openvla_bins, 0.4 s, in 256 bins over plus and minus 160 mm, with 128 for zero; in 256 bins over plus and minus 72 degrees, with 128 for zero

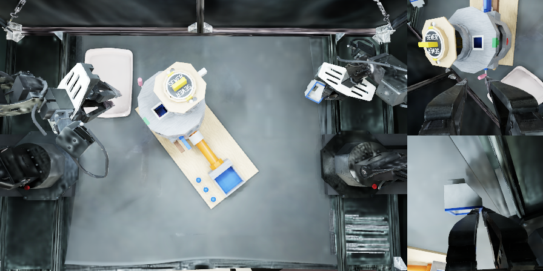R 358 -118 788, -6 14 99, 89 45 -1, 3. L -192 -78 568, 55 -6 83, -65 59 48, 24. Camera 846, 2 -10 -99

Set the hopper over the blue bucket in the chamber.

80 144 108 134 115 71 0 124 122 178 90 127 92 102
